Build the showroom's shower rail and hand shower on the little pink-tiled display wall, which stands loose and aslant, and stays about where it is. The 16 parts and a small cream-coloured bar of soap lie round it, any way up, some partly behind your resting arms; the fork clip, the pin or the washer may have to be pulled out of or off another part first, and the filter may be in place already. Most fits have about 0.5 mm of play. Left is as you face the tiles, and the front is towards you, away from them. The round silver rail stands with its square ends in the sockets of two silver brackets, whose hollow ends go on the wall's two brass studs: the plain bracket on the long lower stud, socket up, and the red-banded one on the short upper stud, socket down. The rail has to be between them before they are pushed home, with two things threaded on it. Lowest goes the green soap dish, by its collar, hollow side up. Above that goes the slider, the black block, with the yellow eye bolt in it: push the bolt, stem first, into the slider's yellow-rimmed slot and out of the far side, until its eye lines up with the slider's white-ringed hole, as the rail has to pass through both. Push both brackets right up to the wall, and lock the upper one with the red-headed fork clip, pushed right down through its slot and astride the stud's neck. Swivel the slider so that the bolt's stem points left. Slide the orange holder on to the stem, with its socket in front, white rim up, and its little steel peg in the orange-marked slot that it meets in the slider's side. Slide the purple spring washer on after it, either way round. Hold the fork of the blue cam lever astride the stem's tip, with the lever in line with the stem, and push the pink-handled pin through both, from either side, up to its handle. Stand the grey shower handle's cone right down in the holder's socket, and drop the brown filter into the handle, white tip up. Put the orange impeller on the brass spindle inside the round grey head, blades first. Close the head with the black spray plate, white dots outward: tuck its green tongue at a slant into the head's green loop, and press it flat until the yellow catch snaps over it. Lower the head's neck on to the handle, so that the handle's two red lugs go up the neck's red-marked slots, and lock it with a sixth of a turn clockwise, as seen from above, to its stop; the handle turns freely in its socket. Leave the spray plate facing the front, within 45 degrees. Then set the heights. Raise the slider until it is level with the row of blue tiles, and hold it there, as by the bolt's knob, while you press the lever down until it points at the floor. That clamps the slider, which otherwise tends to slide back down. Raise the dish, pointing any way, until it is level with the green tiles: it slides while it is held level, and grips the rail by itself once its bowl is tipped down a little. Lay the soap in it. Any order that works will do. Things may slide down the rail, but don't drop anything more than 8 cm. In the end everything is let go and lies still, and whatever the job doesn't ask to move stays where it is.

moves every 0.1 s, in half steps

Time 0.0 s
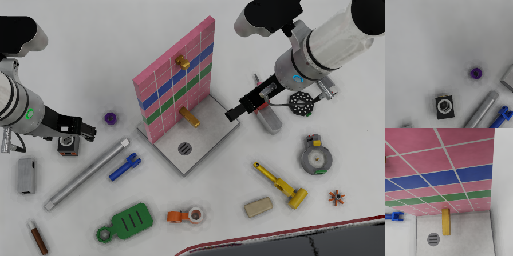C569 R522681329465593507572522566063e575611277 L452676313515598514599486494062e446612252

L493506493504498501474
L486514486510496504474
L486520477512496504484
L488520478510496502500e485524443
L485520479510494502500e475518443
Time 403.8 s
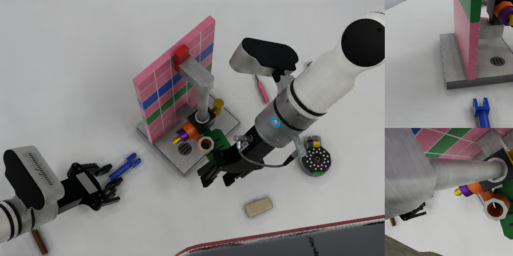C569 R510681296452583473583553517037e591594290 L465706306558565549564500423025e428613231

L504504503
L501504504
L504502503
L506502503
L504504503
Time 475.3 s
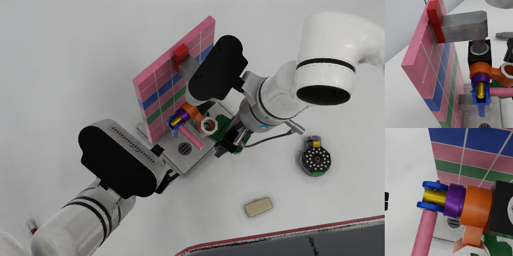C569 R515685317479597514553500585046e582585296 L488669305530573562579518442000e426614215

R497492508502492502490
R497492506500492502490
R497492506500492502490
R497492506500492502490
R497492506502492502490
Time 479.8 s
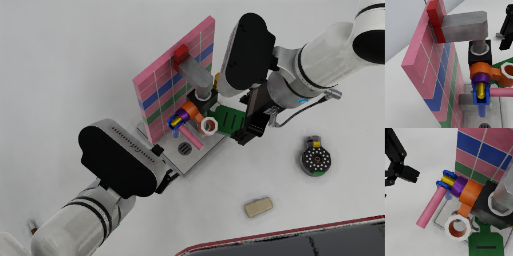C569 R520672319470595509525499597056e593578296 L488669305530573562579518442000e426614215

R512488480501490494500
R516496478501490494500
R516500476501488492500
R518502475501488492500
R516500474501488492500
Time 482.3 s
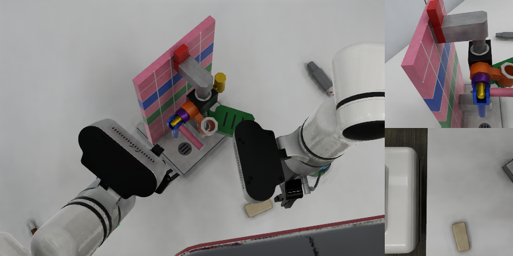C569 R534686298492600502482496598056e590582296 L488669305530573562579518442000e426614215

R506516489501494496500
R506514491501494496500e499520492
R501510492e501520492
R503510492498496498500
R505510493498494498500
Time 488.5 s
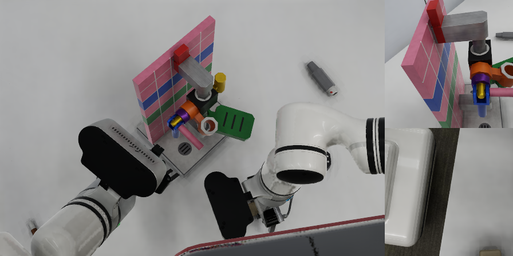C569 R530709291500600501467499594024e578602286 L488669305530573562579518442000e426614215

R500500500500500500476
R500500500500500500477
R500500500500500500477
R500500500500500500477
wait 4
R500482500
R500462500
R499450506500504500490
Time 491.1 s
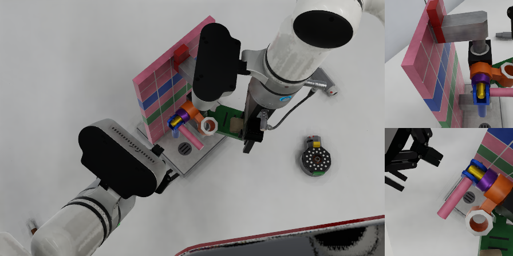C569 R521671316488599503514499599023e580585296 L488669305530573562579518442000e426614215

R489502516499510504490
R489500514499510504490
R492500513500508502490
R492504509500506502490
R491506507500506502490
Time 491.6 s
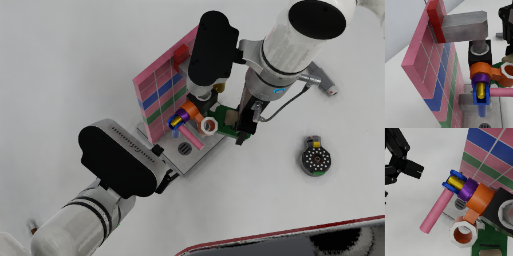C569 R519672319487599503522500598023e579586296 L488669305530573562579518442000e426614215

R493508507
R495506505500504502490
R495506505500504502490
R495506503500504502490
R495504503500504502490
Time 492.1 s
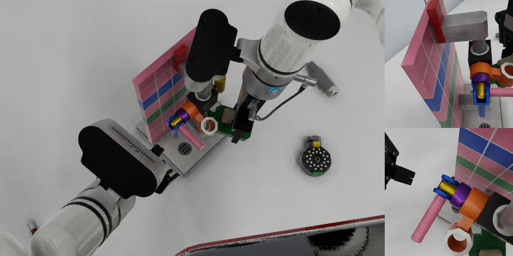C569 R518674320486599504525500597023e578587296 L488669305530573562579518442000e426614215

R498504502
R498506502
R498506500
R498506500
R500506500
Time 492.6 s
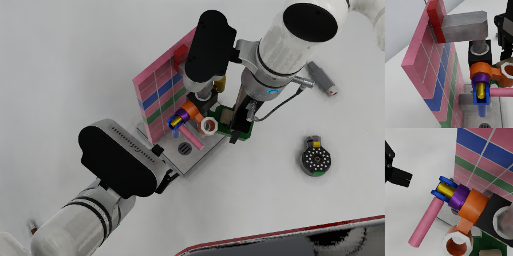C569 R517675320485599504526500597023e578587295 L488669305530573562579518442000e426614215

R500506500
R500506500
R498506500
R498506500
R498508500
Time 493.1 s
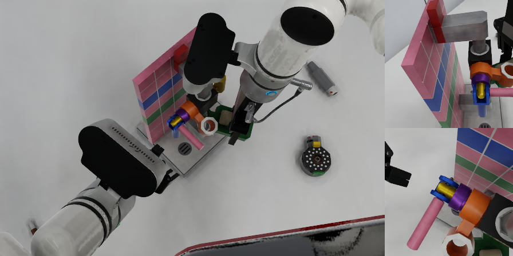C569 R517677320485599504526500597023e577588295 L488669305530573562579518442000e426614215

R500506500
hold
hold
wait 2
R500500500500500500514
R500500500500500500506
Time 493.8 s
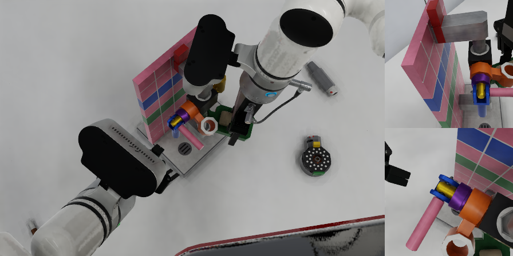C569 R517677320485599504526500597027e577588295 L488669305530573562579518442000e426614215

hold
hold
hold
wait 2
R502480500
R506462499
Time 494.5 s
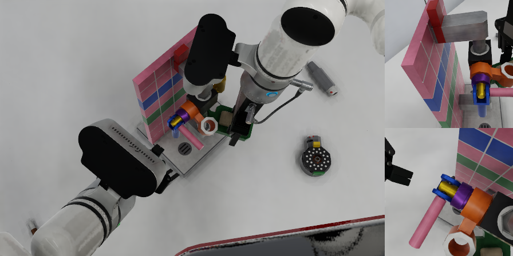C569 R518675320485599503526501597029e578588295 L488669305530573562579518442000e426614215

R508456503
R510462504
R515472507504508503500
R523480508506514503500
R525488508506512503500
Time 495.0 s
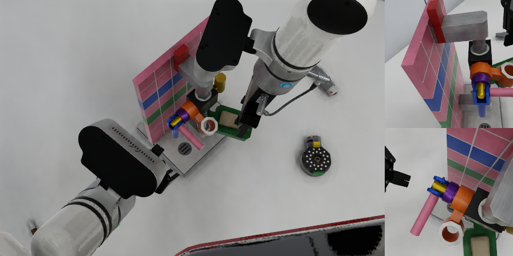C569 R521668320484598506531499595029e584585296 L488669305530573562579518442000e426614215

R525494510506512503500
R529500511506514503500
R531504511506514503500
R531504511506512503500
R519502507504508503500
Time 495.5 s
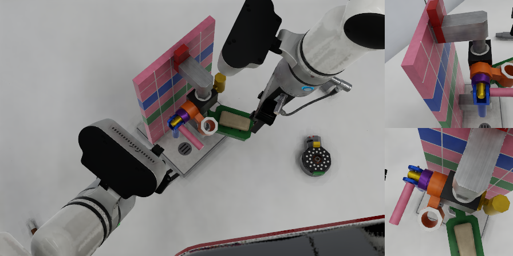C569 R527669323482598513542496591029e592586294 L488669305530573562579518442000e426614215

R519506507502506502500
R521510510504508503500
R529512511504510503500
R527512509504510503500
R527512511504510503500
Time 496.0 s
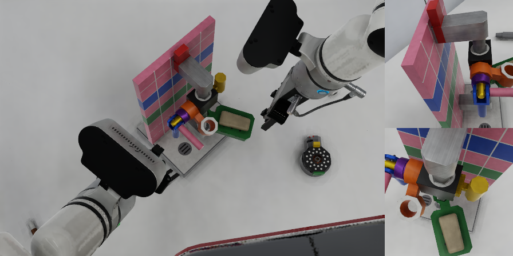C569 R532671325481597516548495587029e597589291 L488669305530573562579518442000e426614215

R527514511504510503500
R523512508504508503500
R521512506502508502500
R523514508502508502500
R527516511504508503500
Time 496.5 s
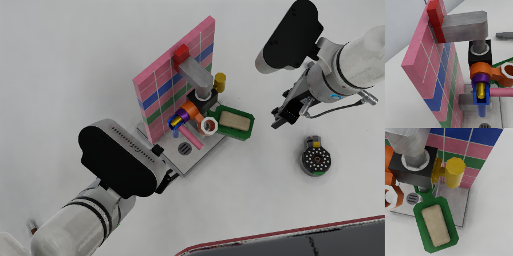C569 R538675327480596520555494584029e602591287 L488669305530573562579518442000e426614215

R527516511504508503500
R525516508502508502500
R525516508502508502500e516518478
R525518508504508503500e516518476
R523520506502508502500
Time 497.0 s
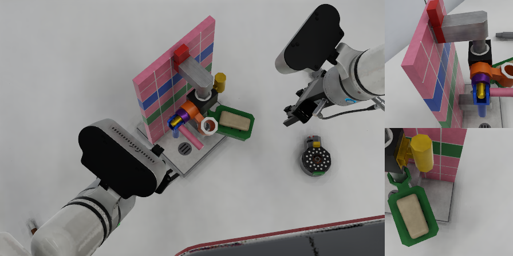C569 R544679329479595524560493580029e607594282 L488669305530573562579518442000e426614215

R521518506502508502500
R523518510504508503500
R525518508502508502500
R525518508502508502500
R525518510504508503500
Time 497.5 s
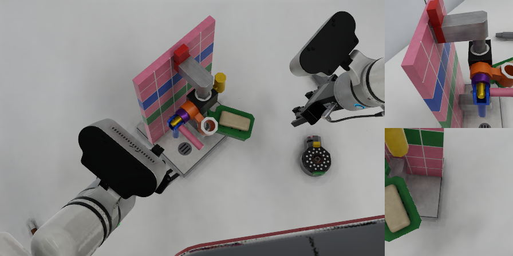C569 R548684331478594527565493575029e610597278 L488669305530573562579518442000e426614215

R525518508504508503500
R525518508501508504500
R523518508501506504500
R525518510502508502500
R525518510502508502500
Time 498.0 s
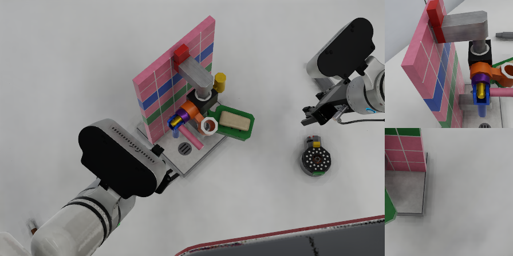C569 R554689333477592530570494571029e612598274 L488669305530573562579518442000e426614215

R523518510501508504500
R521518508501508504500
R521518506502508502500
R521518508504506503500
R521518510503506505500
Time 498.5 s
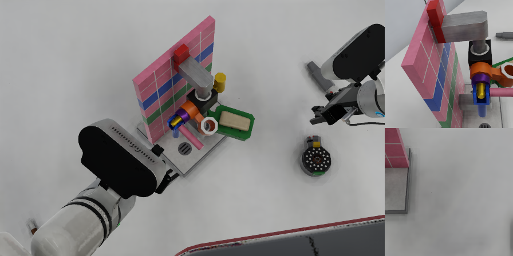C569 R560693335476591534574494567029e614600270 L488669305530573562579518442000e426614215

R523518508501508504500
R521516508501508504500
R519516507501508504500
R521518508501508504500
R519516507501508504500
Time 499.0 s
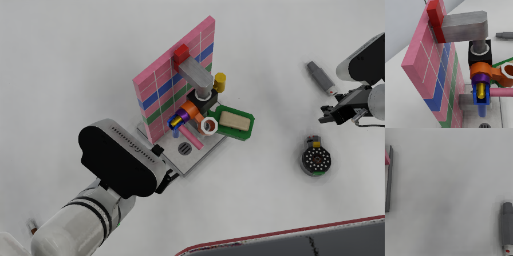C569 R565698337475590537578496562029e615602267 L488669305530573562579518442000e426614215

R513510504501506504500
R510508504502504502500
R511510506502504502500
R513510506501506504500
R513508504501506504500
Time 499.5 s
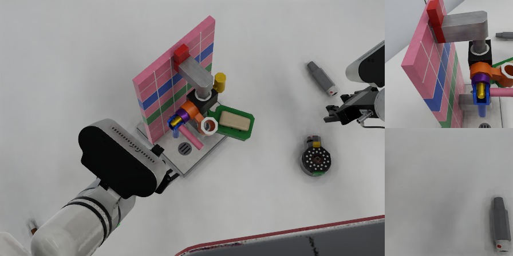C569 R568700338475589539580497559029e615603265 L488669305530573562579518442000e426614215

R512508504
R509506506502504502500
R509506506
R508506503500504502500
R508504503
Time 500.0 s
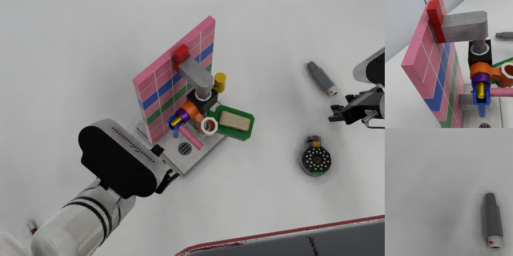C569 R571702339475588540582498557029e615603265 L488669305530573562579518442000e426614215

R504504503502504502500
R506504503e497508491
R506504501
R506504501
R504504501500502502500
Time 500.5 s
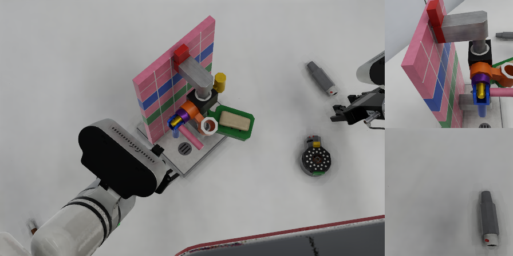C569 R572703339474587541583498556029e615604264 L488669305530573562579518442000e426614215

R504502503
R504502503500504502500
R506502503
R504504503
R506504503502502502500
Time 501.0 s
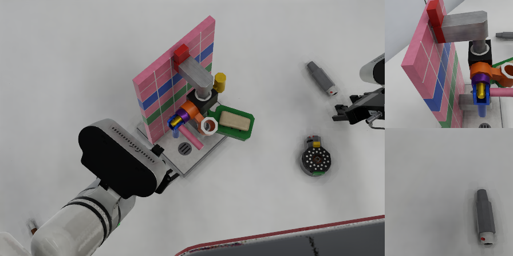C569 R573704340474587542584499554029e615604263 L488669305530573562579518442000e426614215

R504502503
R506504501
R504502503
hold
hold
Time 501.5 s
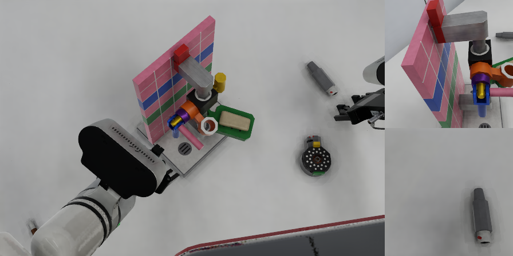C569 R574704340474587542584499554029e615604264 L488669305530573562579518442000e426614215

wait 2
R492496511500502502506
R486492520500502500506
R482490525
R482490525
R486490524
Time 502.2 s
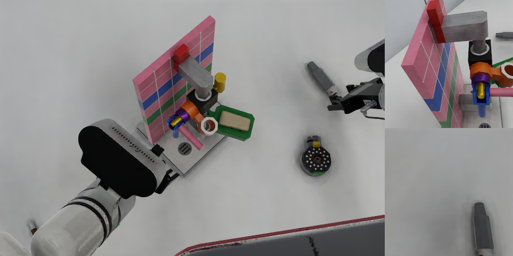C569 R571703345474587543585499553034e612604267 L488669305530573562579518442000e426614215

R484492524
R484494522
R485496520
R487496518
R489500516
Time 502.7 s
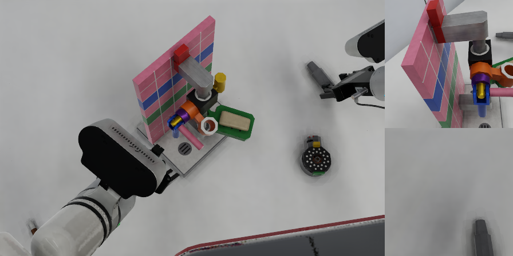C569 R568702350474587543585499553034e608604272 L488669305530573562579518442000e426614215

R489506514
R489508514
R490506512
R492502511
R495504507
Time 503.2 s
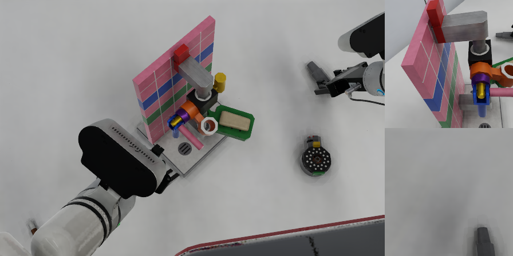C569 R566703353474587543585499553034e604604274 L488669305530573562579518442000e426614215

R495506507
R495508505
R495508505
R495506505
R495506503
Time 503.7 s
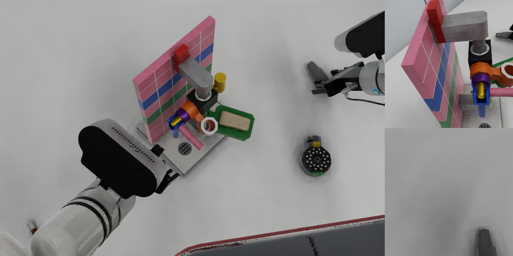C569 R566705354474587543585499553034e602605275 L488669305530573562579518442000e426614215

R495504503
R497504504
R497502506
R497504504
R497504504
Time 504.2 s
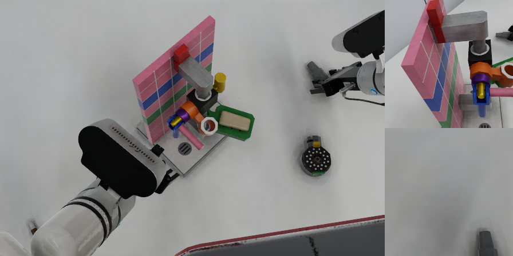C569 R565707355474587543585499553034e600605276 L488669305530573562579518442000e426614215

R497504504
R495504503
R495504503
R495504503
R497504506
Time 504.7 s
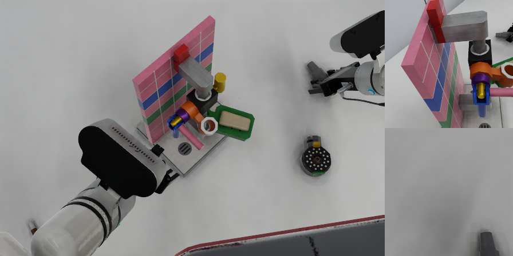C569 R565708355474587543585499553034e598606277 L488669305530573562579518442000e426614215

R497504504
hold
hold
hold
hold
R500498502500500502465
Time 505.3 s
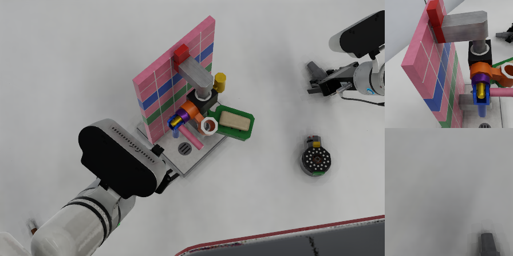C569 R565708356474587543585499553028e597606277 L488669305530573562579518442000e426614215

R500500500500500502465
R500502498500500500478
R498500498500500500479
R500500498500498500479
hold
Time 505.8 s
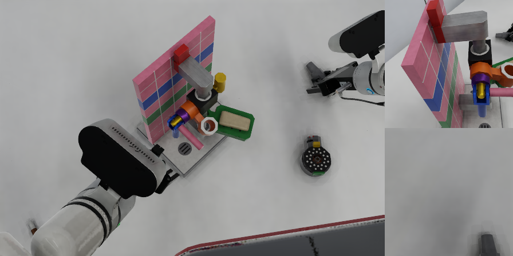C569 R564708356473586543584499554022e597606277 L488669305530573562579518442000e426614215

hold
hold
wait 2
R500480500
R500460500
R500452502500502502490
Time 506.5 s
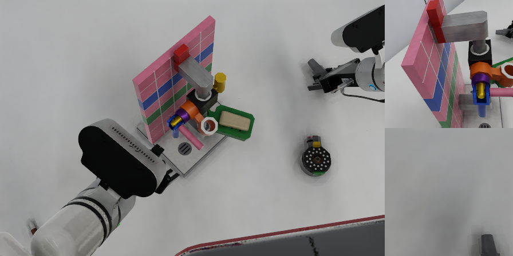C569 R564703355473587542585501552022e601604276 L488669305530573562579518442000e426614215

R502458500499506506490
R493462493493512517490
R488460488490518525490
R482458485487520528490
R479458480487520528490
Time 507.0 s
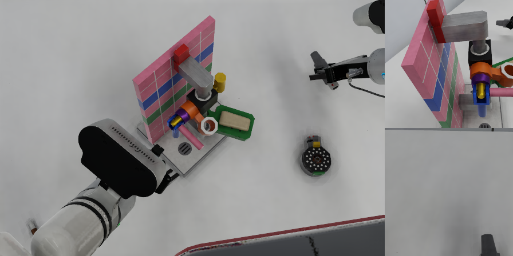C569 R561693352463584540590521539022e609602274 L488669305530573562579518442000e426614215

R477456478485522528490
R476456476485520526490
R473456477485518526490
R472456473484518526490
R470454473482520525490
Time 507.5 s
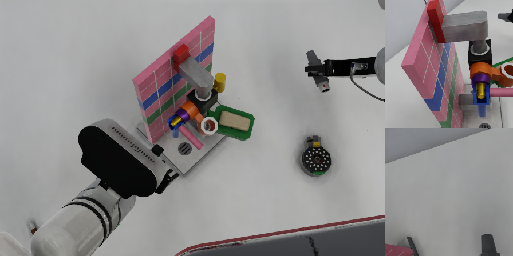C569 R554682346451580535587546517022e614601269 L488669305530573562579518442000e426614215

R468454470482518525490
R467454470482518525490e512506476
R467456468482518525490e510508475
R462458463480516525490
R462458461477516527490
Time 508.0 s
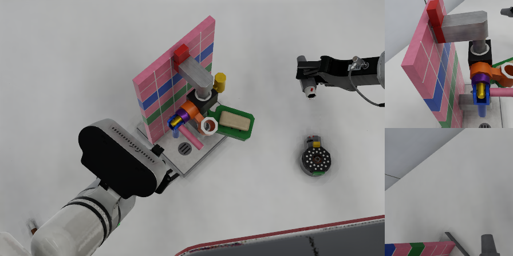C569 R545671338439573531575566492022e618601264 L488669305530573562579518442000e426614215

R463454467480516525490
R463458465478516523490
R461458465478514523490
R461458467478514525490
R461460465476514524490
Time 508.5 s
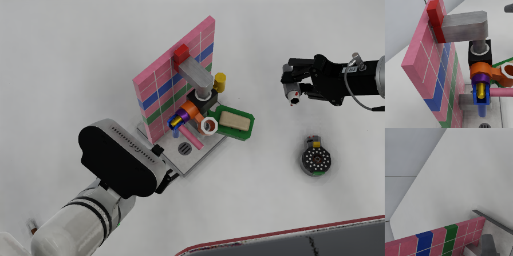C569 R536661329429565526557575466022e620601260 L488669305530573562579518442000e426614215

R459462465474514522490
R457464464474512522490
R459464467474510524490
R466472472479510519490
R473480479484508513490
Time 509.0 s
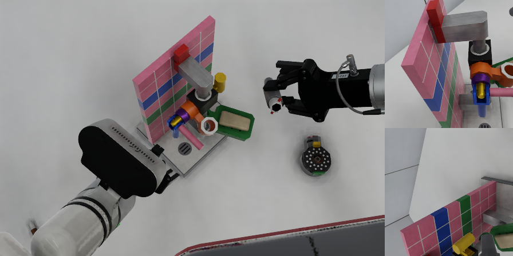C569 R528654321420557520539574444022e620602258 L488669305530573562579518442000e426614215

R477482482486506514490
R478484484486504512490
R478484484486504512490
R476484484484506511490
R475482482482506513490
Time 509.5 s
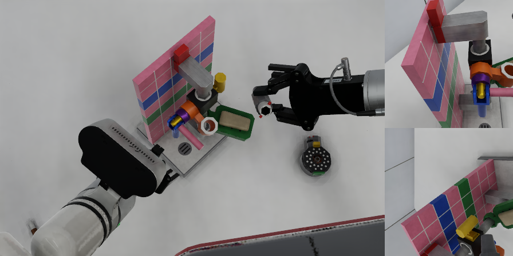C569 R523650317416552517528568432022e619604257 L488669305530573562579518442000e426614215

R480486486488504510490
R480488486486504510490e487514494
R476488484482504513490
R474486484479504515490
R474488484477506514490
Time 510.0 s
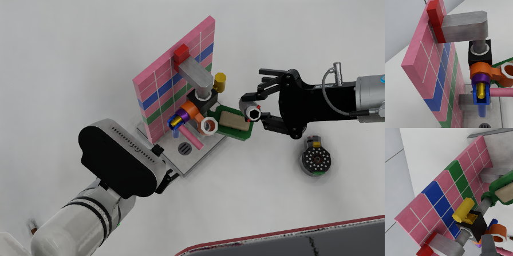C569 R518648313412546513519558421022e616607256 L488669305530573562579518442000e426614215

R474488485477506514490
R478490486480504513490
R480494488480504513490
R478494488478504512490
R478494488478504512490
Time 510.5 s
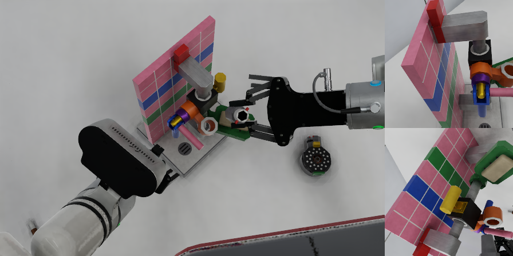C569 R514646310408538509509543410022e614609256 L488669305530573562579518442000e426614215

R479496490480502513490
R481498493480502513490
R483498493480502511490
R487498496487502508490
R490502498493500505490
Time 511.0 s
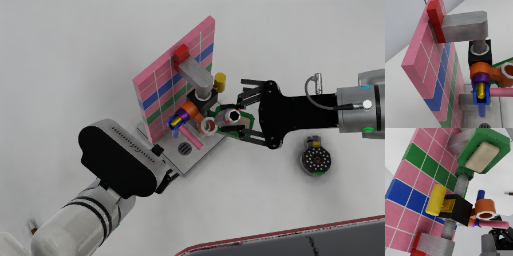C569 R511647309405532505504530405022e611611257 L488669305530573562579518442000e426614215

R492504501
R492504501495500503490
R492504501
R492504501497500504490
R492502499
